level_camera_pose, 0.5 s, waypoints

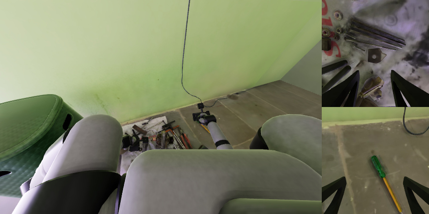R 345 630 519, 13 68 73, 98 -22 3, 89. L -189 750 282, 13 99 4, 19 1 -98, 47. Base. Camera 816, 0 71 70, 100 0 0
R586657380513568573598478503089 L453687321513599504519501402047 B500500500

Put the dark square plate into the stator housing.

L456700320513599503525500403048 B500500501
